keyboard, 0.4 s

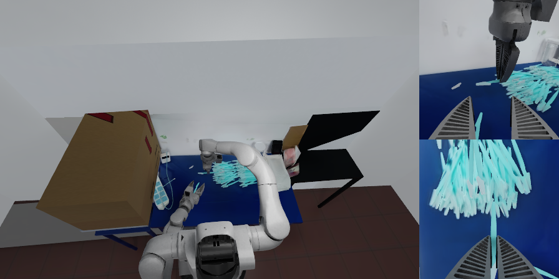R -22 1218 653, 1 100 1, 5 0 -100, 9. L -90 1191 547, 28 45 85, 96 -6 -28, 67. Camera 1303, -1 79 62, 100 1 0

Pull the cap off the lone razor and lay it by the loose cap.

R> f1 w2 q20 x3 L> d8 f5 w6 k1 e3 j2 x8
